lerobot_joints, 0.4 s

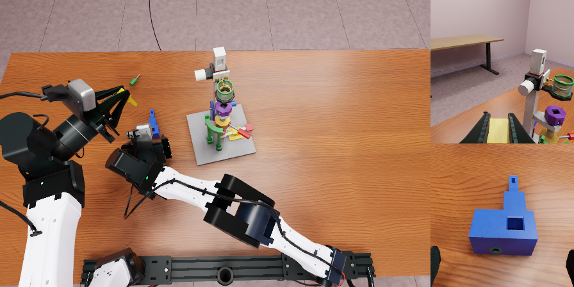R joints 64 145 108 -10 44 37, 374 235 56, 85 12 -52, 14 -99 0, 91. L joints 19 67 45 20 60 0, 350 216 357, 75 -66 0, -66 -75 1, 14. Camera 58 35 795, 37 -1 -93, -2 -100 1
{"right_j1.pos": 64.2, "right_j2.pos": 145.3, "right_j3.pos": 108.4, "right_j4.pos": -10.4, "right_j5.pos": 44.2, "right_j6.pos": 37.3, "right_grip.pos": 100, "left_j1.pos": 18.8, "left_j2.pos": 66.7, "left_j3.pos": 45.4, "left_j4.pos": 19.8, "left_j5.pos": 60.2, "left_j6.pos": 0.5, "left_grip.pos": 16}

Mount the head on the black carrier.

{"right_j1.pos": 64.2, "right_j2.pos": 145.4, "right_j3.pos": 109.1, "right_j4.pos": -10.4, "right_j5.pos": 44.4, "right_j6.pos": 37.3, "right_grip.pos": 100, "left_j1.pos": 19.0, "left_j2.pos": 66.7, "left_j3.pos": 45.7, "left_j4.pos": 19.9, "left_j5.pos": 60.3, "left_j6.pos": -0.1, "left_grip.pos": 0}
